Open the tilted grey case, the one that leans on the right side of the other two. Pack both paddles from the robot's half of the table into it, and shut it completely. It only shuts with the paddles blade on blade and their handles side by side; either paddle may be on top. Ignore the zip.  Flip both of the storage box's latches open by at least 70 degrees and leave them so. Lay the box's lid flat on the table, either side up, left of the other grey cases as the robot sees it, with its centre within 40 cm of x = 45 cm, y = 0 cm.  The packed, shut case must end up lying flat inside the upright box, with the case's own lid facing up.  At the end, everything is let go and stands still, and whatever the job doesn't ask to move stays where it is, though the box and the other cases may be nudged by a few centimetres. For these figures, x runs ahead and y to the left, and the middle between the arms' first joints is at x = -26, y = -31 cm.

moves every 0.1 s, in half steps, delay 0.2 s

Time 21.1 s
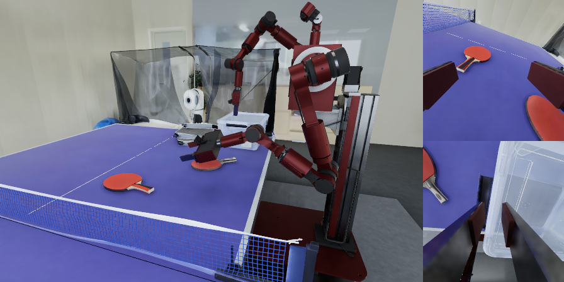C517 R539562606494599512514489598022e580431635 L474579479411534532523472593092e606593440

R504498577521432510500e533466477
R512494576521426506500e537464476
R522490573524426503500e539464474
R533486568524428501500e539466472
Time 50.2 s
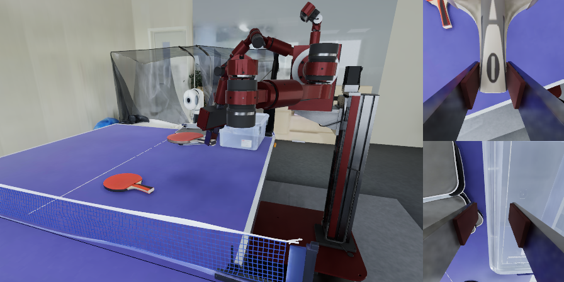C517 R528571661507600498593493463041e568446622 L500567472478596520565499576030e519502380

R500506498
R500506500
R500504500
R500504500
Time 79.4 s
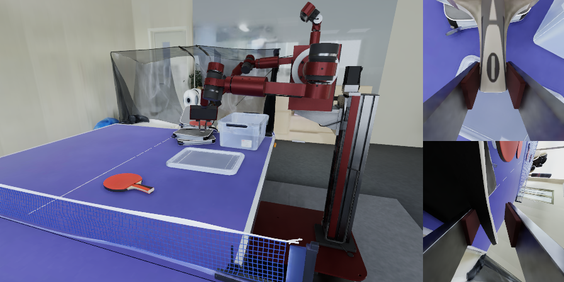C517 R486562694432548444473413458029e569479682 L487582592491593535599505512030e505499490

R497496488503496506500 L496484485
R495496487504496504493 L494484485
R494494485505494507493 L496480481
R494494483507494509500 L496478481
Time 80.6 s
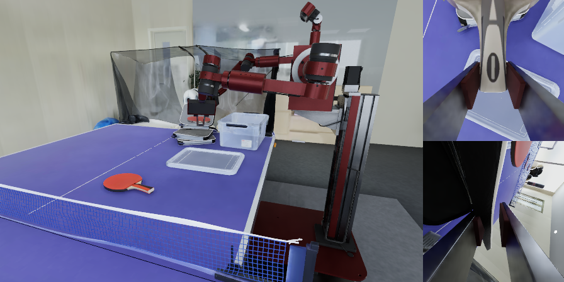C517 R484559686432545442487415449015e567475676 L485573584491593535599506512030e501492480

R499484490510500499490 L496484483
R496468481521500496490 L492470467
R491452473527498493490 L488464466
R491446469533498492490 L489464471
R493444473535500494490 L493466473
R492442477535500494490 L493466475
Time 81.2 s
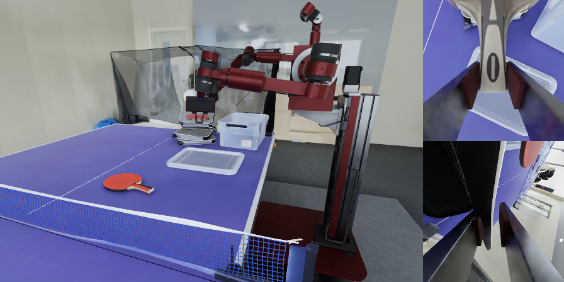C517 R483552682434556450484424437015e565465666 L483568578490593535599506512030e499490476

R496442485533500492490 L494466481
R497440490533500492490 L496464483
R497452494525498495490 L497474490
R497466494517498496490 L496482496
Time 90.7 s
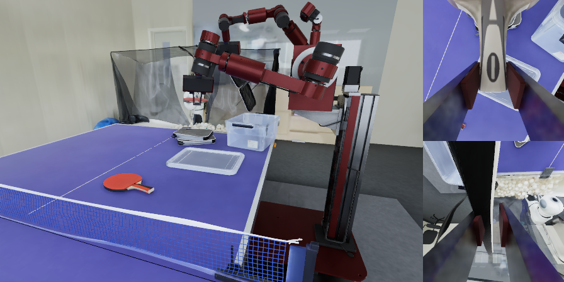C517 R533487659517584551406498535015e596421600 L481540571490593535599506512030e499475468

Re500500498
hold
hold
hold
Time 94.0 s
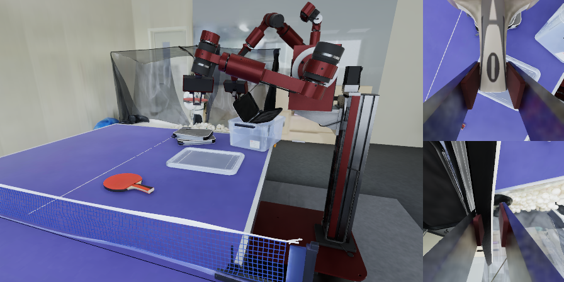C517 R549551661517589542415492551015e586428608 L481540571490593535599506512030e499475468

R501530512500498522490e501510470
R499520510500500518490e503508476
R499510508501500510490e500504486
R500504504e500502496
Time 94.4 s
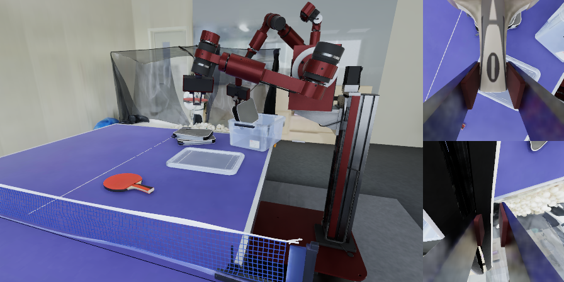C517 R549558663503591541417479552014e586429603 L481540571490593535599506512030e499475468

hold
hold
hold
hold
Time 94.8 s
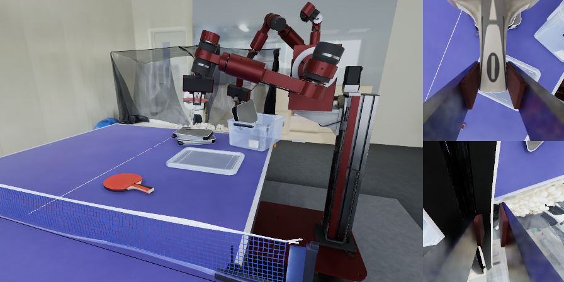C517 R549559663500591541418477552014e585431601 L481540571490593535599506512030e499475468

R502512498e494506497
R504538498498498504490e481524488
R506564499495498510490e468544476
R506570501497498512490e465556472
R504560502499498512490e469552472
R502538502501498508490e480536480
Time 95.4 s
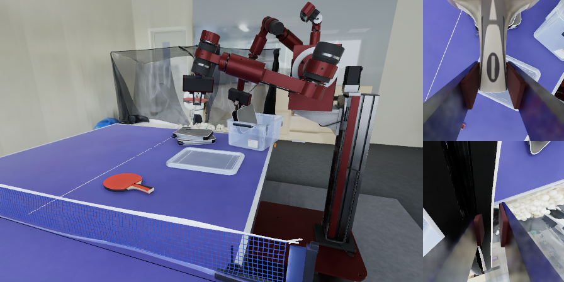C517 R549568663495592539418474552014e582436599 L481540571490593535599506512030e499475468

R502516500e493516491
hold
hold
hold
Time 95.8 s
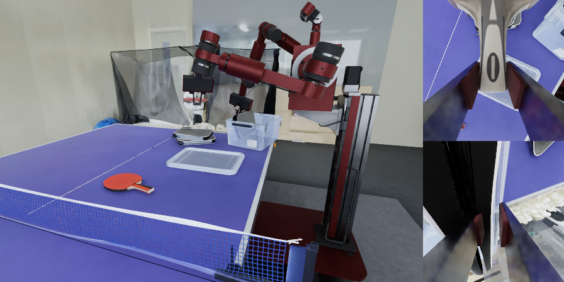C517 R550575664491592539419470551014e578442595 L481540571490593535599506512030e499475468

hold
R500500500500500500514
R500500500500500500511
hold
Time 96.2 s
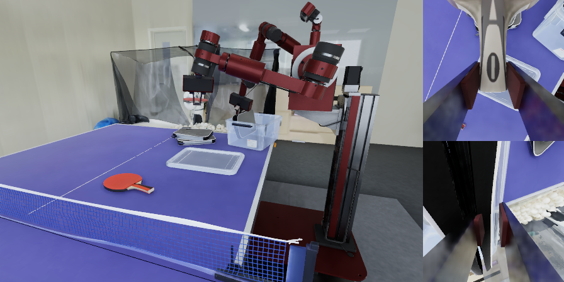C517 R550575664491592539419470551018e578442595 L481540571490593535599506512030e499475468

hold
hold
hold
R503478492
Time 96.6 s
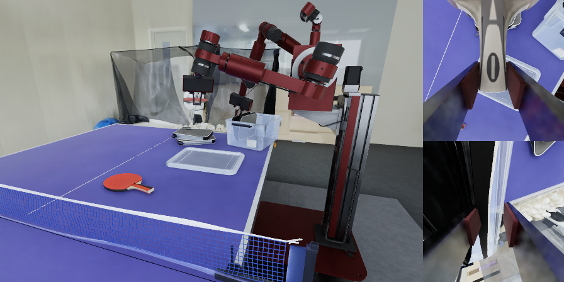C517 R550575664491592539419470550026e579441595 L481540571490593535599506512030e499475468

R504458482
R503446488496500500500
R505442494490498497500
R506430515478498496507
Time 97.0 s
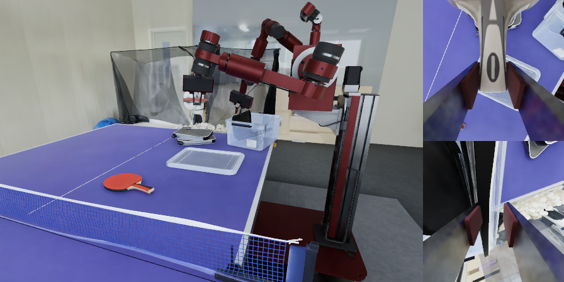C517 R550570662490592538419470550026e583436597 L481540571490593535599506512030e499475468

R509422531471498493507
R508420535469500493509
R508420533467500492507
R508420535466498494509
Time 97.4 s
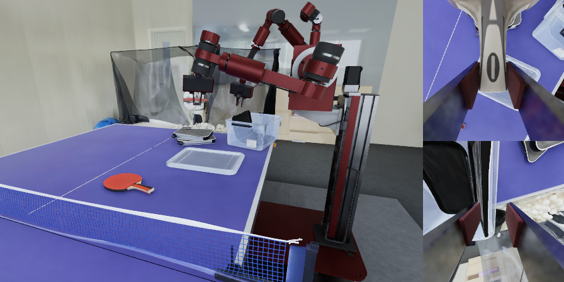C517 R553555666495597523416483552035e593420621 L481540571490593535599506512030e499475468

R508420535466498494507
R504454521480500496500
R501488506
hold
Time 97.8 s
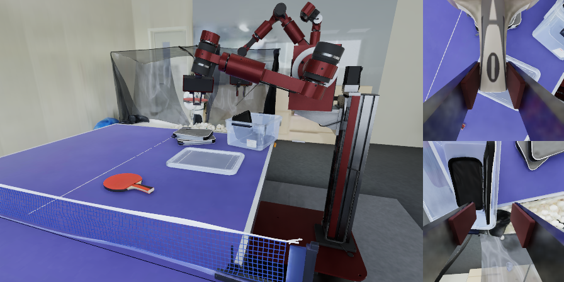C517 R554539672500600501415499552046e607411650 L481540571490593535599506512030e499475468

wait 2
R498512496500502500509
R497524494500502500509
R497528494
R497528494
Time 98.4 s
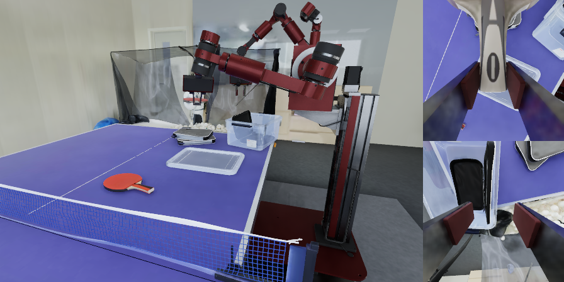C517 R554540672500600500415500553054e607411652 L481540571490593535599506512030e499475468

R499528494
R499528494
R499520494
R499520494500502500510
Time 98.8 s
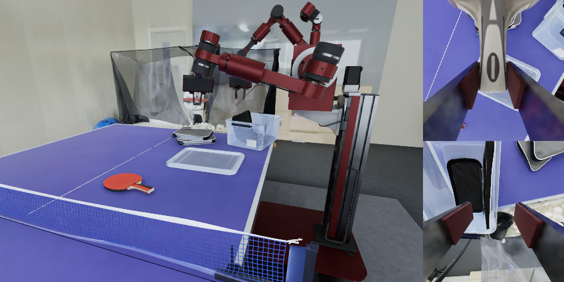C517 R554546671500600500415500553055e603414652 L481540571490593535599506512030e499475468

R497524494500502500510
R497526494
R499528494500502500500
R499528494
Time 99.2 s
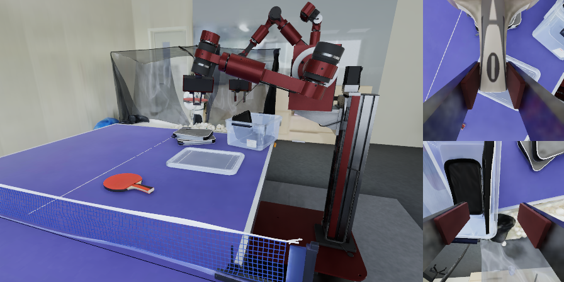C517 R553550670500600500416500554064e599416651 L481540571490593535599506512030e499475468

R497528494
R496520496
R498520496500502500506
R498524496502502500506
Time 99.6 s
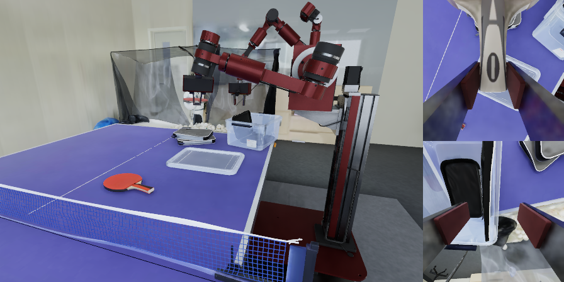C517 R552556668500600500416500554064e595419650 L481540571490593535599506512030e499475468

R499528494
R499528494
R498528496
R498520496
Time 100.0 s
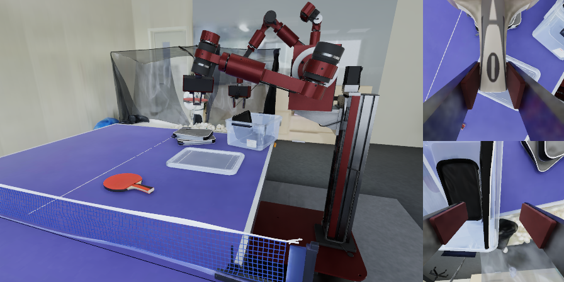C517 R552562667500600500416500555070e591422649 L481540571490593535599506512030e499475468

R500522498
R500526500
R502528500
R500528500
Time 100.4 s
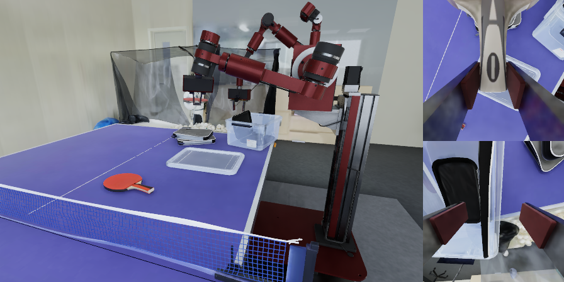C517 R551566666500600500417500555070e588424649 L481540571490593535599506512030e499475468

R500520500
R500522500
R500526500
R502528500
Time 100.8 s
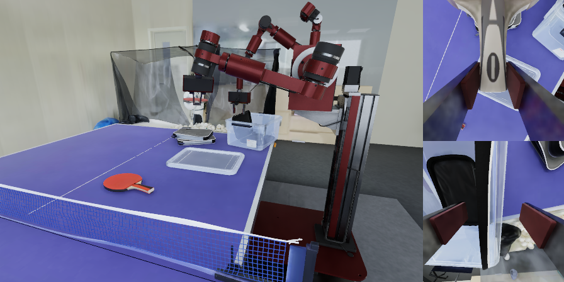C517 R551572666500600500417500555070e584428650 L481540571490593535599506512030e499475468

R502528500
R500518500
R500518500
R498526500
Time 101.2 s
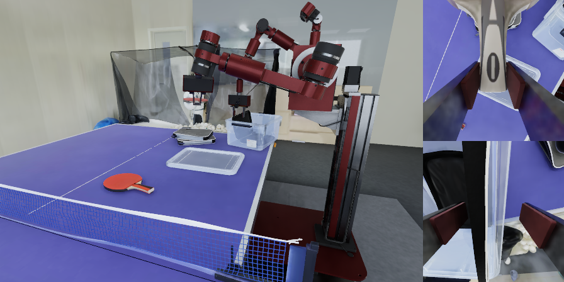C517 R552577666501600500417500555070e581432650 L481540571490593535599506512030e499475468

R500530500
R500520502
R491510507
R481506512
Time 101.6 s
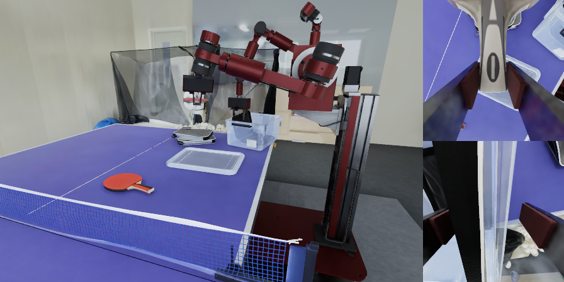C517 R552582666500600500417500555070e578435650 L481540571490593535599506512030e499475468

R475502507500498500500
R474500499500494500500
R478500498500494500500
R478500498500494500500
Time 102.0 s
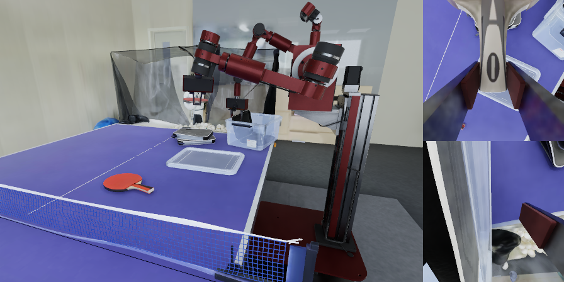C517 R547583668500600501416499555070e577437652 L481540571490593535599506512030e499475468

R474500497500492500500
R476500495500492500500
R474500495500492500500
R472500497500492500500
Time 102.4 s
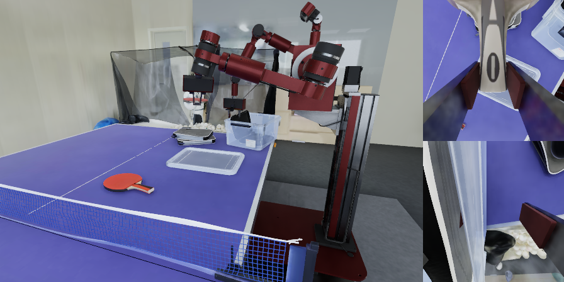C517 R543583668501600501414500550070e576439652 L481540571490593535599506512030e499475468

R476500497500492500500
R476502495500492500500
R472500495500492500500
R474500497500492500500
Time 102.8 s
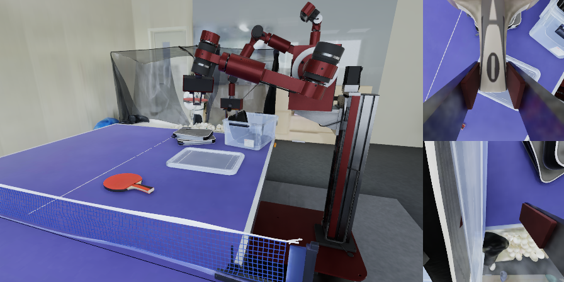C517 R537583667501600501411500545070e574441652 L481540571490593535599506512030e499475468

R474500497500492500500
R474500495500492500500
R476500495500492500500
R494498495
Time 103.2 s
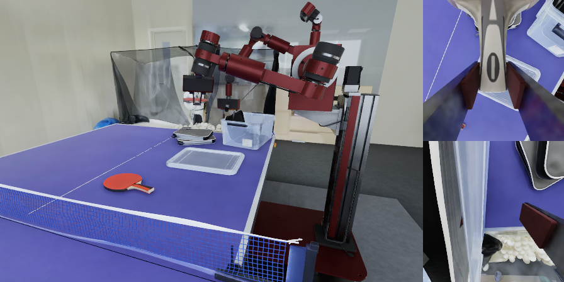C517 R532583666501600501408501540070e573443652 L481540571490593535599506512030e499475468

R509494495
R513476493
R509458495
R502438498
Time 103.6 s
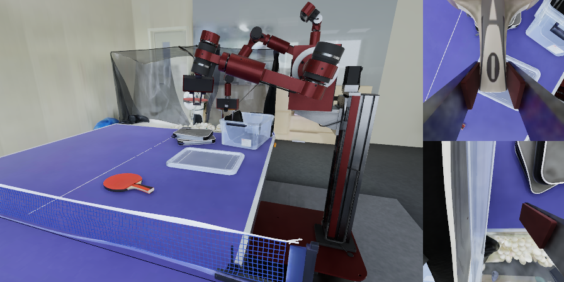C517 R531582665501600501407500537071e573442652 L481540571490593535599506512030e499475468

R502426500
R505418507500500502495
R511414513500500502495
R517406524500500500488
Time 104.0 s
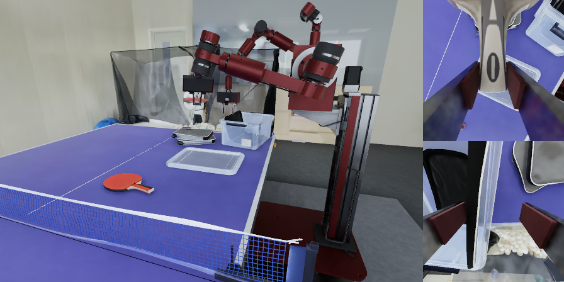C517 R532568665500600501407500537069e580433651 L481540571490593535599506512030e499475468

R523400531500500500489
R525400531500500500486
R525400531500502500488
R512442517
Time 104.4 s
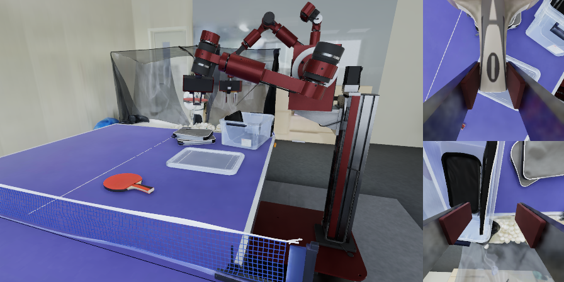C517 R536549669501600501407500537055e591422653 L481540571490593535599506512030e499475468

R501482506
hold
hold
hold
